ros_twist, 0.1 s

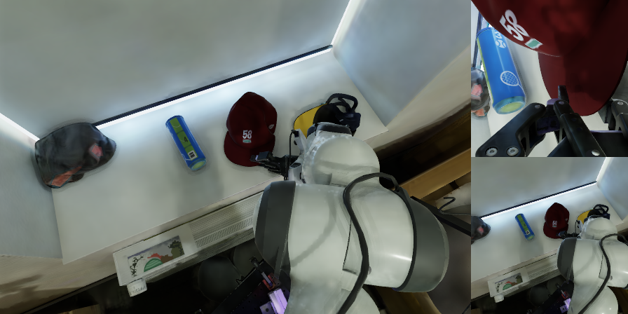R 447 -360 27, 78 34 -52, -44 -30 -85, 33. Camera 224 -66 900, 30 -26 -92, -66 -75 0

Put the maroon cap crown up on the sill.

twist: {linear: {x: 0.000, y: -0.001, z: 0.005}, angular: {x: 0.00, y: 0.00, z: 0.00}}
gripper: {position: 0.033}
